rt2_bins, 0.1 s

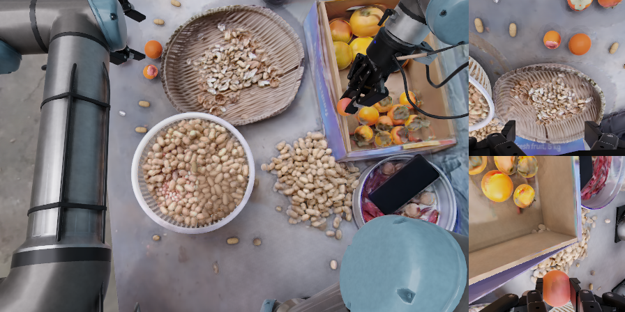R 530 -293 189, -49 32 -81, -83 11 54, 33. L 710 141 218, -7 -64 -77, 99 -10 -1, 82. Camera 354 39 884, 13 -9 -99, -13 -99 7

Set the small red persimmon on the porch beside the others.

0 138 144 128 133 137 103 255 124 111 132 122 128 126 16
